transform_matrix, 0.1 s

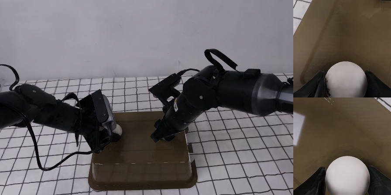R 303 -18 116, 24 25 -94, 68 -73 -2, 39. L 301 122 117, 24 -59 -77, -94 -35 -2, 39. Camera 10 16 551, 69 3 -73, 0 -100 -4
right matrix: 0.691 0.683 0.239 0.303 0.636 -0.731 0.249 -0.018 0.345 -0.020 -0.938 0.116; gripper: 0.039
left matrix: 0.257 -0.937 0.236 0.301 -0.730 -0.349 -0.588 0.122 0.633 -0.022 -0.774 0.117; gripper: 0.039

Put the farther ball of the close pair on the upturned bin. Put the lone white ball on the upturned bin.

right matrix: 0.692 0.683 0.234 0.306 0.636 -0.730 0.250 -0.013 0.341 -0.024 -0.940 0.113; gripper: 0.036
left matrix: 0.250 -0.946 0.207 0.300 -0.731 -0.324 -0.600 0.116 0.635 -0.002 -0.773 0.115; gripper: 0.035
